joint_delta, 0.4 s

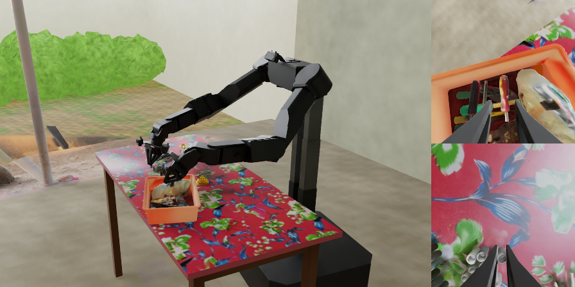R joints -58 9 56 -38 -50 -4 57, 659 -126 36, 38 12 -92, 30 -95 0, 10. L joints 50 -18 -4 45 20 -40 -54, 669 270 124, 60 -35 -73, -50 -87 0, 28. Camera 993 1686 795, -32 -88 -34, -94 34 0

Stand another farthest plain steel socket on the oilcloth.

R525582489303494427578490 L500500500500500500500501
